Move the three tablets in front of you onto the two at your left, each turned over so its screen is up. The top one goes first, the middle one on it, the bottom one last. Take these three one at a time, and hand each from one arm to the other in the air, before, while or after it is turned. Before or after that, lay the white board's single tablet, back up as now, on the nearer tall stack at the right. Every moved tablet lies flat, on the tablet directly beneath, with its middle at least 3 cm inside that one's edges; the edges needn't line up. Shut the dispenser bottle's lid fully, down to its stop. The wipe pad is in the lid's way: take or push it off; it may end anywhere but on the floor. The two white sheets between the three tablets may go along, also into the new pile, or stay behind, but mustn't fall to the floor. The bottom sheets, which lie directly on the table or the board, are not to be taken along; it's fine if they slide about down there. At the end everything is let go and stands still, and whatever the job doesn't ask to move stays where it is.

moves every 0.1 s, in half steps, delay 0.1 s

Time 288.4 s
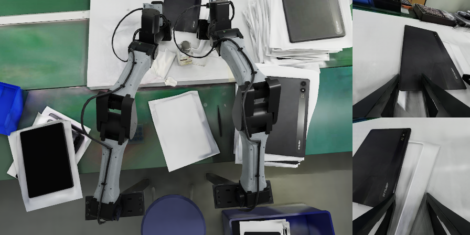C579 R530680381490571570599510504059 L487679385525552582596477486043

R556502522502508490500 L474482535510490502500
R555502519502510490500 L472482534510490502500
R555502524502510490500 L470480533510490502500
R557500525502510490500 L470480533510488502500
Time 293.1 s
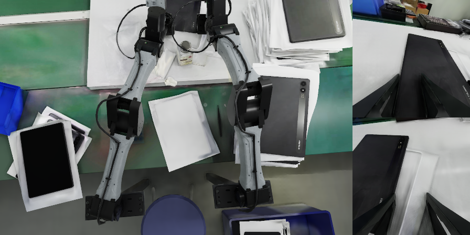C579 R530681388496569572600505501059 L488679392516545588598480492043

R449548476487490505500 L572546464483518495500
R449548476487490505500 L572546466483518495500
R451548477487490505500 L572544466483518495500
R451548477487490505500 L572544466483518495500
R451548477487490505500 L572544466483518495500
R451548477487490505500 L572544464483518495500
R451548477487490505500 L572544466483518495500
R449548467484488506500 L574542456478520495500
R447548457484488506500 L576540446476520494500
R444548448482488507500 L579538434472522494500
R443548436478486506500 L582532426468524493500
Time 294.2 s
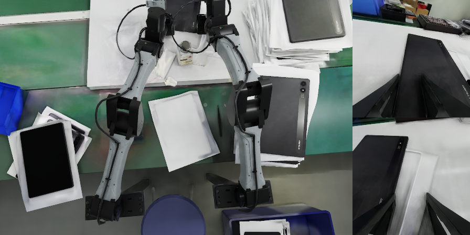C579 R530681388496567574600505501059 L487679391516546587598480492043

R443548430472486505500 L581530424466524494500
R442548427469484506500 L583530425465526491500
R440548426467484505500 L581530424463528490500
R441548424465482506500 L581530424463528490500
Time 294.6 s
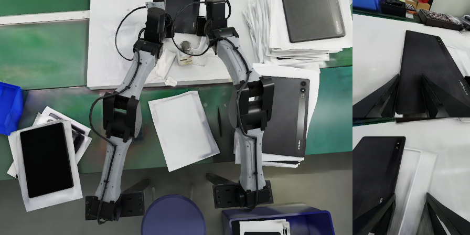C579 R530681385496568574600505500059 L487679388517550585598480493043

R439546424465482506500 L582528422461530490500
R439546424465482506500 L582528422461530490500
R439546425465482506500 L581528428464530489500
R439546425465480506500 L581528428464530487500
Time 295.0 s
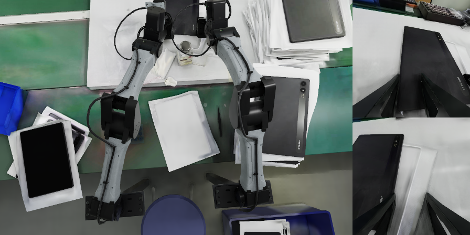C579 R530681383496570571600505500059 L487679385517557581598480493043

R439546425465480506500 L579526428464530487500
R438546423465480506500 L580526426462532486500
R438546423465480506500 L580526426462532486500
R438546427466480507500 L580526430467530486500
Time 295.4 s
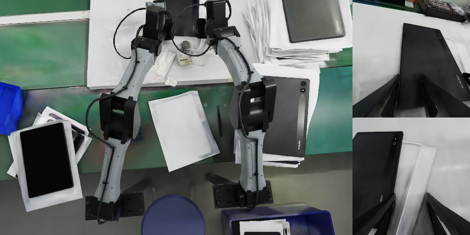C579 R530681382496572569600505501059 L487679383518560578598480493043

R436546431468480508500 L581526435471530487500
R437546434470482509500 L580526436473528486500
R437546434470482509500 L581526439473528486500
R437546434470482509500 L581526439473528486500
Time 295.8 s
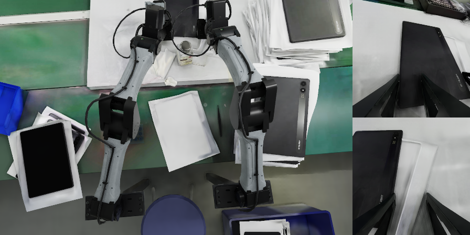C579 R530681381496573568600504501059 L487679382519562576598479492043

R436546435471482507500 L580526441473528486500
R436546435471482507500 L580526441473528486500
R436546435471482507500 L580526441473528486500
R438546436471482507500 L580526441475528487500
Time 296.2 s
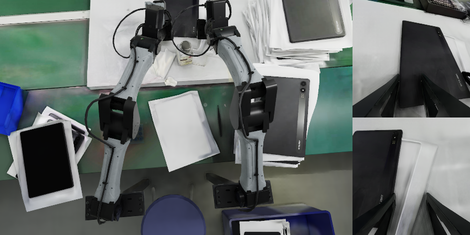C579 R530681381496573568600504501059 L487679382519562576598479492043

R437546438471482507500 L579526443475528487500
R436546437471482507500 L579526443476528485500
R438546443473482508500 L581522448477522477500
R440544448473482508500 L583522453479516467500
R442544453473482508500 L585518460482512457506
R442544458475482507500 L587516466483510453506
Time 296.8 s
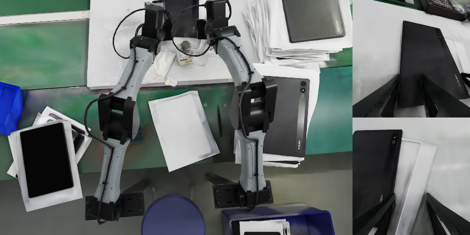C579 R530681380496574567600504501059 L487679382520562576597476494044

R445546465478482506500 L587516470487508451507
R447546472482484507500 L585518474487508451500
R447546472482484507500 L586514472485514448508
R447546472482484507500 L587510470484520447506
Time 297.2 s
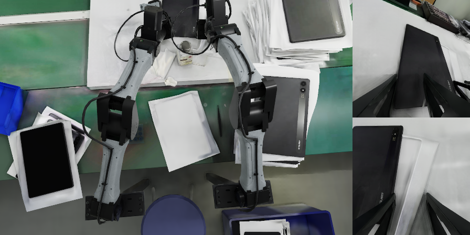C579 R530681380496576565600504501059 L488678383523557579592462501054

R448546473483484508500 L588508468482526446509
R449544471483484508500 L587506466479530447506
R449546471484484506500 L588502464479532447509
R449546471484484506500 L588500464479532447506
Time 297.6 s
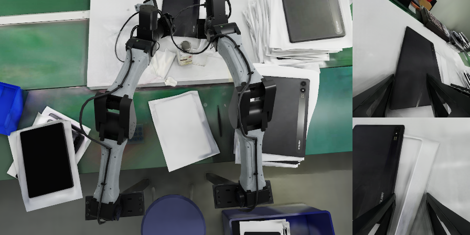C579 R530681380496576565600504501059 L488676384532553579584446503065

R451546472484484506500 L589492466481532453509
R451544472484484506500 L589484466483532458506
R451546472483484508500 L589476466486532461508
R451544472483484508500 L588468468488530462505
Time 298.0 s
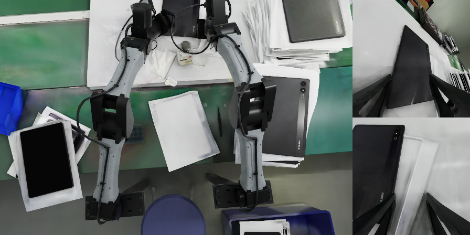C579 R530681380496576565600504501059 L488674384541550576575434503077

R451544472484484506500 L588462468489530465508
R453546473484484506500 L588458468491530466505
R453544473486484507500 L588454468494532469500
R453546473486484507500 L587458470495532472500
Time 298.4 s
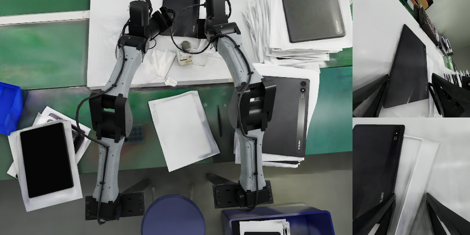C579 R530681380496576564600504501059 L488673384546549574568427506086

R453546473483484508500 L587452470497532472505
R453546473483484508500 L589446471499532471505
R453544473486484507500 L589442471501530472500
R453546473486484507500 L587438470501530472500
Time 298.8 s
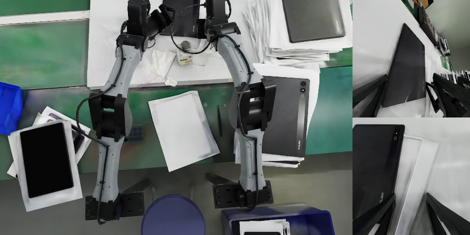C579 R530681380496577564600504501059 L489672385548549573565425507091

R453546473486484507500 L587440470502530475500
R453546473486484507500 L589440471504532476500
R453546473486484507500 L589442471505532478500
R453546473486484507500 L589442471505532478500
